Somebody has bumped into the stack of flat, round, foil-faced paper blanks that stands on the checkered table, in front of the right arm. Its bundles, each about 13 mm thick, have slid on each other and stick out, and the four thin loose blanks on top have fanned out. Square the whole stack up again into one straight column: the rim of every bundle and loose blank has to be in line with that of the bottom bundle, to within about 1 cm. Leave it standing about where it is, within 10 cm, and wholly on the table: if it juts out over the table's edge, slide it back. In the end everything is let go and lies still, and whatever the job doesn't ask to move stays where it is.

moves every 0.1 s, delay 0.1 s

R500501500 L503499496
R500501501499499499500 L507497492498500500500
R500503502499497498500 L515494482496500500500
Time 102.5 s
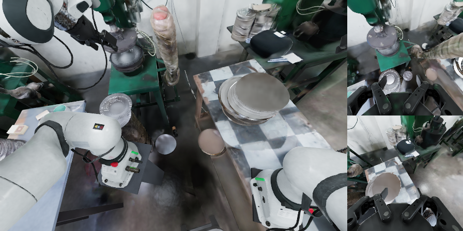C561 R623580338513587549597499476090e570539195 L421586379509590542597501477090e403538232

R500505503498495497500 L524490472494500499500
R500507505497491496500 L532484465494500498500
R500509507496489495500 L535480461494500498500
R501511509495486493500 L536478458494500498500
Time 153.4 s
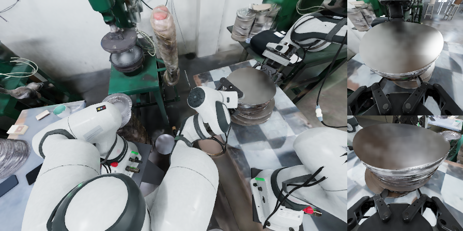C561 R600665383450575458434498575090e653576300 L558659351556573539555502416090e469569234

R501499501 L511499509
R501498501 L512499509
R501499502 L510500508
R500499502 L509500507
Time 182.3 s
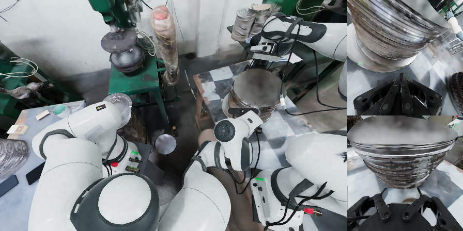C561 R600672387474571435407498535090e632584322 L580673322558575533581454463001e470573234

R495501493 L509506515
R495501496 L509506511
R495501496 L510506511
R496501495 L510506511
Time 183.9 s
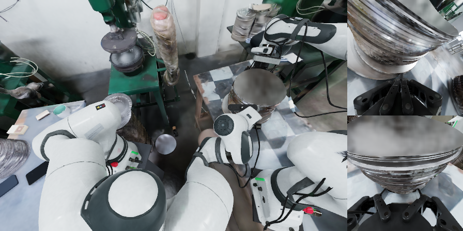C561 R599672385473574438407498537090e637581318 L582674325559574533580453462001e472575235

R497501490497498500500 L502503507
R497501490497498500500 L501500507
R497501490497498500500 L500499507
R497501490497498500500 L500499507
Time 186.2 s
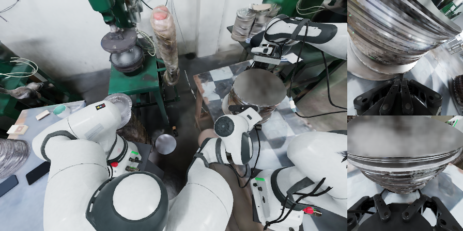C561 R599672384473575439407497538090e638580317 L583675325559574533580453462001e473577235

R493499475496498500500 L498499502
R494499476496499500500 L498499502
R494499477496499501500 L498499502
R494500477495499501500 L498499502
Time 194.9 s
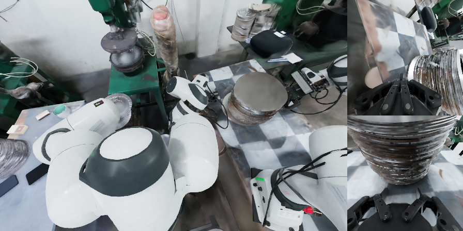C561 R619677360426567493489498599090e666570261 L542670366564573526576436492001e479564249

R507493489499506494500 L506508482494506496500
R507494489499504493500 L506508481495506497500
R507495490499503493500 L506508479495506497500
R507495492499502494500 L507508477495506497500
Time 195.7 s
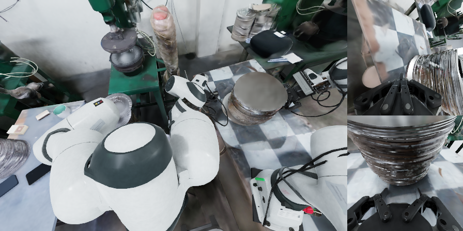C561 R619677358427569497494499600090e665567258 L543672364567571521574433492001e480564251

R505495496500500497500 L500503489
R503496500 L500500494
R501498502 L501498496
R500500503 L501497497
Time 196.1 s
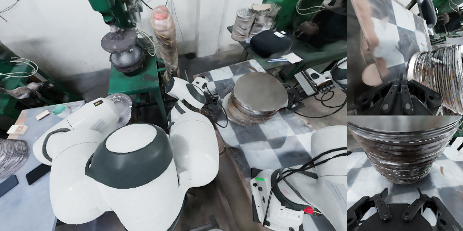C561 R621675356430571496494499600090e664563258 L543673362567572519574433492001e480564251

R499501504 L500497498
R499501504 L500497498
R499501504 L500497499
R499501504 L500497500
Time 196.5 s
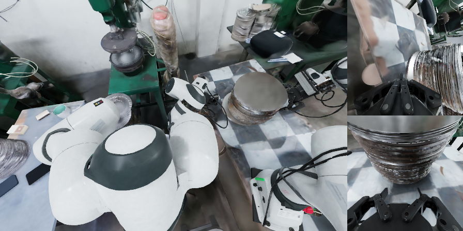C561 R621675357430571496494499600090e664563258 L543673362567572519574433492001e480564250

R499501504 L500497500
R499501504 L500497500
R499501503 L500498500
R500501503
R501500502
R502500502
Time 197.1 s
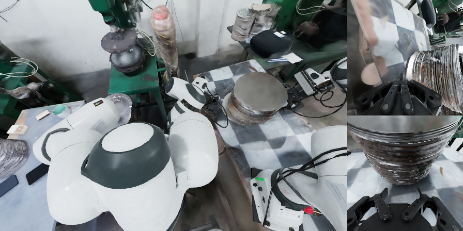C561 R620675357429570497494499600090e664564258 L543672361568571519573432493001e480563251

hold
hold
hold
R500500498
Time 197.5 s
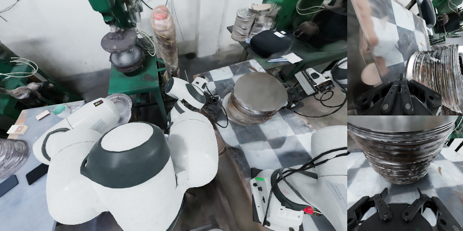C561 R621675358429570497495498600090e664564258 L543672362567571519573433492001e480563251

R500500498
R500500498
R500500498
R500500498
R493501498 L507504500
R487501497 L513507499
R482501497 L518509499
R479501497 L521510500
R483501499 L518509502
R485502500 L516508505
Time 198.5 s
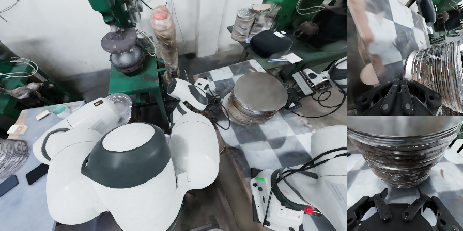C561 R616675357428569496493499600090e664564258 L547673359567571518574433490001e480563250

R487502500 L515508507
R490503500 L512507508
R489502501 L512507509
R489502501500501497500 L512507508
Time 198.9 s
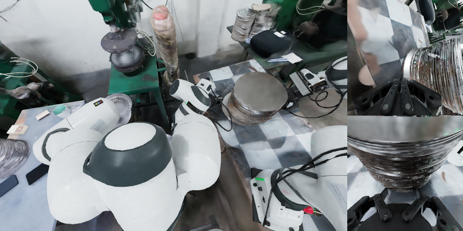C561 R614675357428569496493499600090e664564258 L549673359568571518573433490001e480563251

R491502501500501497500 L511507508
R491502501500501497500 L510508508
R489503501501501497500 L509508508
R489503501501501497500 L508508508
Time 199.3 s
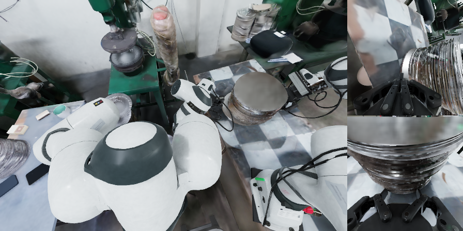C561 R613675357428569496493499600090e664564258 L551673359568571518573433490001e480563251

R489503501501501497500 L507508508
R489503501501501497500 L506508508
R489503501501501497500 L506508508
R489502500 L505507508
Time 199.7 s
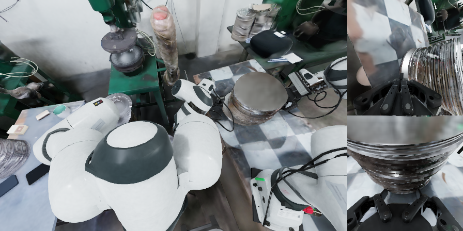C561 R613675357428570496493499600090e664564258 L551674359568571518573432491001e480563251

R489501500 L503506508
R489501500 L501505506
R489501499 L501505504
R489501499 L501505504
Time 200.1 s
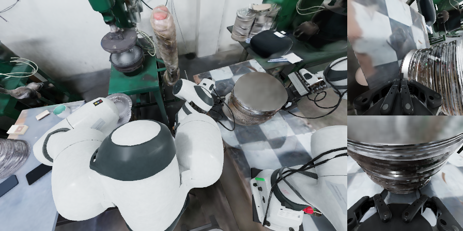C561 R613675357429570496493499600090e664564258 L552674360568571519573432493001e481564252

R489501499 L501505504
R489501499 L501505504
R489501499 L501505504
R489501499 L501505504
R489501499 L501505504
R489501499 L501505504
R489501499 L501505504
R489501499 L501505504
R489499499 L501505504
R488497499 L502505504
R488497499 L502505504
R488497499 L502505504
R488498499 L502505504
R488498499 L502505504
R488498499 L502505504
R488498499 L502505504
R488498499 L502505504
R488498499 L502505504
R485498500 L500505504
R482498500 L499505504
R479498500 L499505504
R476498500 L499505504
R473498500 L499505504
R469498501 L499505504
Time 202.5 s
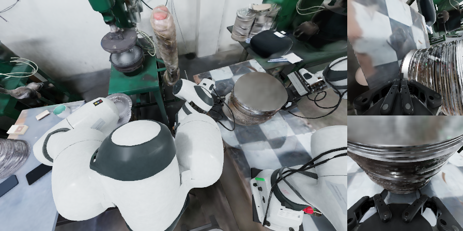C561 R613675357430571496493498600090e664563258 L552674360568571519573432493001e481564252

R466498501 L499505504
R463498501 L499505504
R461498501 L499505504
R460499501 L499505504
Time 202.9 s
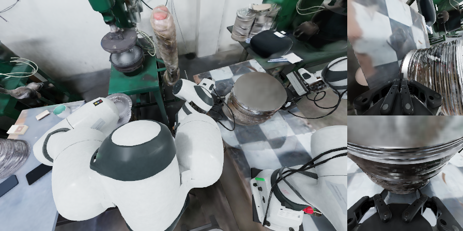C561 R612675358431572497493498600090e663562258 L552674360568571519573432493001e481564252

R461499501 L499505503
R463499500 L500505502
R463499500498501503500 L500505501
R463499500498501503500 L500505501
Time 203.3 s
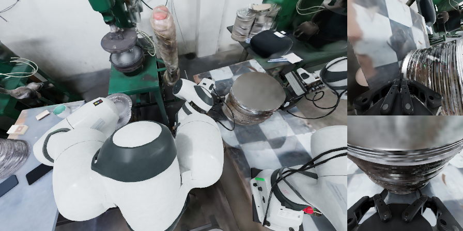C561 R611675358431573497493498600090e663562259 L552674361568571519573432493001e481565252

R467499500498501503500 L500505501
R470499500498501503500 L500505501
R473499500498501503500 L500505501
R476499500498501503500 L500505501
R479500499498501503500 L500505501
R482500499498501503500 L500505501
R483500499498501503500 L500505501
R482500499498501503500 L500505501
R483500499498501503500 L500505501
R482500499498501503500 L500505501
R482500499498501503500 L500505501
R482500499498501503500 L500505501
R482500499498501503500 L500505501
R482500499498501503500 L500505501
R482500499498501503500 L500505501
R482500499498501503500 L500505501
R482500499498501503500 L500505501
R482500499498501503500 L500505501
R482500499498501503500 L500505501
R482500499498501503500 L500505501
R479499499498501503500 L500505501
R475499499498501503500 L500505501
R472499500498501503500 L500505501
R469499500498501503500 L500505501
R463499500498501503500 L500505501
R458499501498501503500 L500505501
R456499501498501503500 L500505501
R453499501498501503500 L500505501
R451499501498501503500 L500505501
R449499501499501504500 L500505501
R448499501499501504500 L500505500
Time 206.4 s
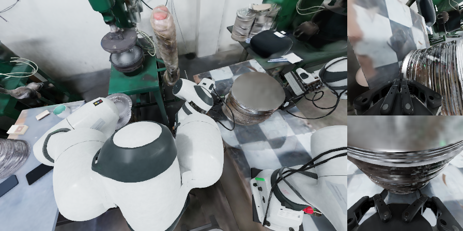C561 R609675358432573497494498600090e663561259 L552674361568571520573432492001e481565252

R450499501499500504500 L500505499
R454499500499500504500 L501505498
R455500500498500504500 L501505498
R455500500498500504500 L501505498
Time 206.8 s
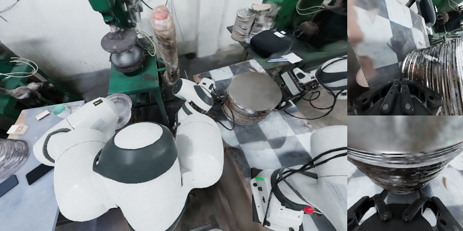C561 R607675358432573498494498600090e663561260 L552674362567571520573432492001e482565252

R455500500498500504500 L501505498
R462500499498500504500 L501505498
R468500499498500504500 L501505498
R473500498498500504500 L501505498
R476500498498500504500 L501505497
R479500498498500504500 L501505497
R482500498498500504500 L501505498
R485500497498500504500 L501505498
R488500497498500504500 L501505498
R491500497498500504500 L501505498
R491500497498500504500 L501505497
R491500497498500504500 L501505498
R491500497498500504500 L501505498
R491500497498500504500 L501505497
R491500497498500504500 L501505497
R491500497498500504500 L501505498
R491500497498500504500 L501505497
R491500497498500504500 L501505498
R491500497498500504500 L501505497
R491500497498500504500 L501505497
R491500497498500504500 L501505497
R491500497498500504500 L501505498
R491500497498500504500 L501505497
R488500497498500504500 L501505497
R484500497498500504500 L501505497
R481500498498500504500 L501505497
R477500498498500504500 L501505497
R474500498498500504500 L501505497
R470500498498500504500 L501505497
R467500499498500504500 L501505498
R463500499498500504500 L501505497
R459500499498500504500 L501505497
R454500498498500504500 L501505498
R452500498498500504500 L501505497
R450500498498500504500 L501505497
R450500498498500504500 L501505497
R450500498498500504500 L501505497
R458500497498500504500 L501505497
R464500497498500505500 L501505497
R469500496498500505500 L501505497
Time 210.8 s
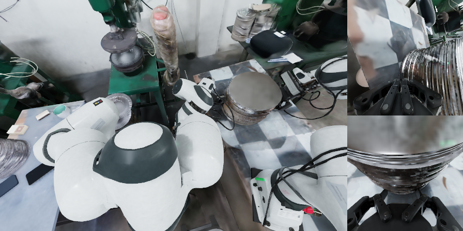C561 R607675358433574498494498600090e663560260 L551674362567571520573432492001e482566252

R473500496498500505500 L501505497
R477500496498500505500 L501505497
R480500496498500505500 L501505497
R483500495498500505500 L501505497
R486500495498500505500 L501505497
R489500495498500505500 L501505497
R490500495498500505500 L501505497
R490500495498500505500 L501505497
R490500495498500505500 L501505497
R490500495498500505500 L501505497
R490500495498500505500 L501505497
R490500495498500505500 L501505497
R490500495498500505500 L501505497
R490500495498500505500 L501505497
R490500495498500505500 L501505497
R490500495498500505500 L501505497
R490500495498500505500 L501505497
R490500495498500505500 L501505497
R490500495498500505500 L501505497
R490500495498500505500 L501505497
R486500495498500505500 L501505497
R483500495498500505500 L501505497
R479500495498500505500 L501505497
R476500496498500505500 L501505497
R472500496498500505500 L501505497
R469500496498500505500 L501505497
R465500496498500505500 L501505497
R462500497498500505500 L501505497
R458500496498500505500 L501505497
R454500496498500505500 L501505497
R452500495498500505500 L501505497
R450500494498500505500 L501505497
R450500494498500505500 L501505497
R450500495498500505500 L501505497
R458500494498500505500 L501505497
R465500493498500505500 L501505497
R470500493498500505500 L501505497
R474500493498500505500 L501505497
R477500493498500505500 L501505497
R480500492498500505500 L501505497
R483500492498500505500 L501505497
R486500492498500505500 L501505497
R489500492498500505500 L501505497
R490500492498500505500 L501505497
R490500492498500505500 L501505497
R490500492498500505500 L501505497
R490500492498500505500 L501505497
R490500492498500505500 L501505497
R490500492498500505500 L501505497
R490500492498500505500 L501505497
R490500492498500505500 L501505497
R490500492498500505500 L501505497
R490500492498500505500 L501505497
R490500492498500505500 L501505497
R490500492498500505500 L501505497
R490500492498500505500 L501505497
R490500492498500505500 L501505497
R490500492498500505500 L499499498
R490500492498500505500 L496493499
R490500492498500505500 L493491500
R490500492498499505500 L489489500
R490500492499499505500 L487490498
R490500492499499504500 L485491496
R490500492499499504500 L486492493
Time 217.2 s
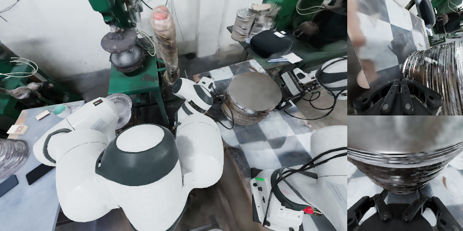C561 R607675358432573498495498600090e663561259 L550674364567571522574433492001e482566252

R490500493499499503500 L486495492498502500500
R491501493499498503500 L487497491498502500500
R491501493499498503500 L489498491498503499500
R491501493499498503500 L491500490498503499500
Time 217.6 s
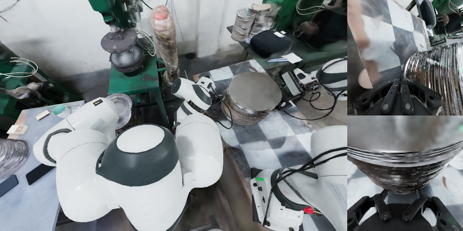C561 R607675358431573499496498600090e663561259 L549674364566572522574434492001e482567252

R491501493499498503500 L492499490498503499500
R491501493499498503500 L493497491498502499500
R491501493499498503500 L494494491
R491501493499498503500 L495493491498502498500
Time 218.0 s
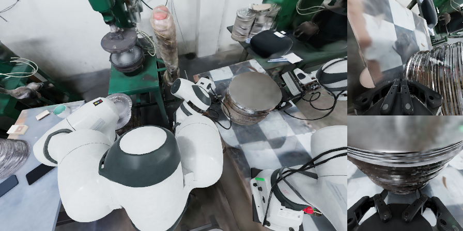C561 R607675358431573499496498600090e663561259 L548676364566572521575434492001e482568251

R491501493499498503500 L495493491498502498500
R491501493499498503500 L495493491498502498500
R491501493499498503500 L495493492
R491501493499498503500 L495492493
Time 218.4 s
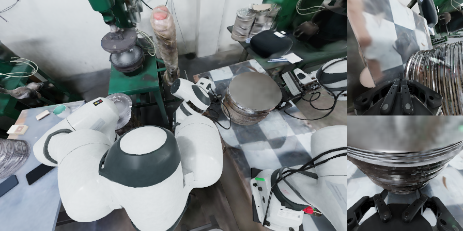C561 R607675358431573499496498600090e663561259 L548676364566572520575434492001e482568251

R491500493499498503500 L497492493
R491501493499498503500 L499493493
R491501493499498503500 L500494493
R491501493499498503500 L501496494
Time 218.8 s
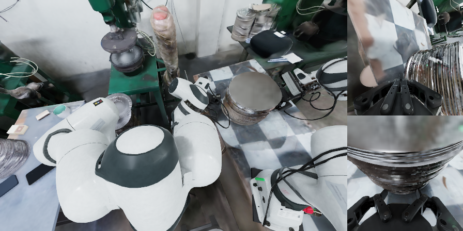C561 R607675358431573499496498600090e663561259 L547674363567571519574433492001e482566251

R491501493499498503500 L500498498
R491501493499498503500
R491501493499498503500 L500501503
R491501493499498503500 L500502503
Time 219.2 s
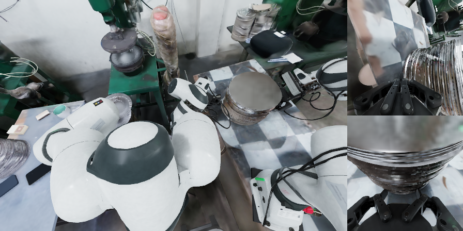C561 R607675358431573499496498600090e663561259 L547673361568571518573432492001e481564251

R491501493499498503500 L500503503
R491501493499498503500 L500503503
R491501493499498503500 L500503503
R491501493499498503500 L500503502
R491501493499498503500 L501503502
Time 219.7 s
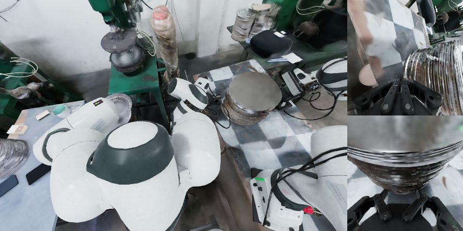C561 R607675358431573499496498600090e663561259 L547673362568571519573432492001e481564251

R491501493499498503500 L501503502
R491501493499498503500 L501503501
R491501493499498503500 L502505502
R491501493499498503500 L502508502
R491501493499498503500 L504508502
R491501493499498503500 L506508503
R491501493499498503500 L509506504
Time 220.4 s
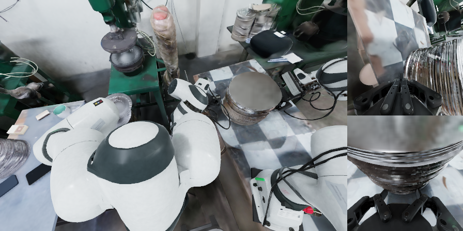C561 R607675358431573499496498600090e663561259 L547675361567571518573433492001e481564252

R491501493499498503500 L511504505
R487501494499498503500 L511503505
R483501494499498503500 L510503505
R480501495499498503500 L507503505
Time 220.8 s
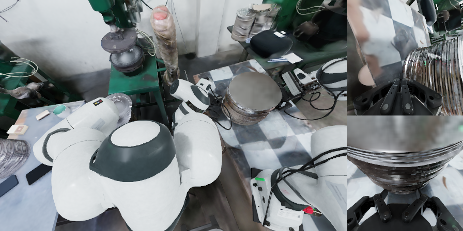C561 R607675358431573499496498600090e663561259 L549675361568571518573433491001e481564252

R476501496499498503500 L505504505
R472501495499498503500 L504504505
R469501494499498503500 L503504505
R466501494499498503500 L503504504
